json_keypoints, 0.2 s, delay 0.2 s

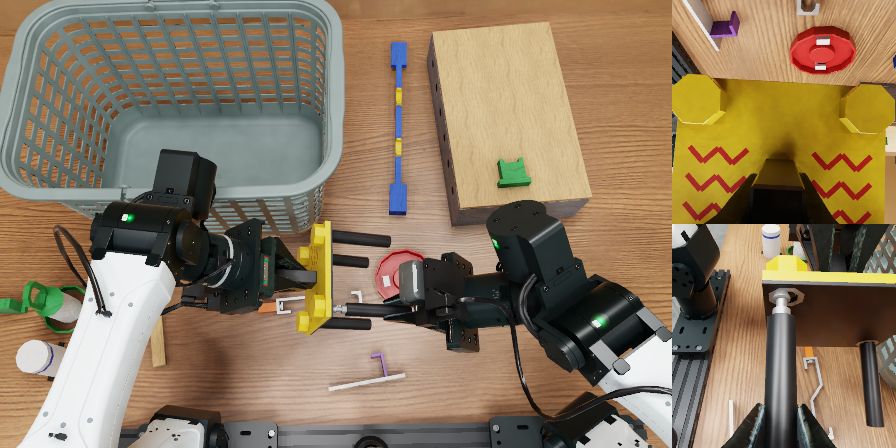R 151 -11 234, 2 87 -50, 100 -2 2, 14. L 198 106 209, -2 -69 -72, 100 1 -4, 17. Camera 21 35 895, 34 3 -94, -2 -100 -4
{"right": {"points": [148.5, -115.1, 293.3, 133.9, -10.7, 233.4, 168.4, -11.2, 234.0]}, "left": {"points": [200.8, 189.0, 295.8, 216.6, 106.5, 208.2, 180.1, 106.0, 209.7]}}

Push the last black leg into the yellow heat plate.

{"right": {"points": [151.1, -114.0, 289.2, 143.5, -10.0, 228.9, 163.5, -10.3, 229.3]}, "left": {"points": [201.0, 188.1, 295.8, 207.6, 104.0, 209.9, 187.6, 103.8, 210.9]}}
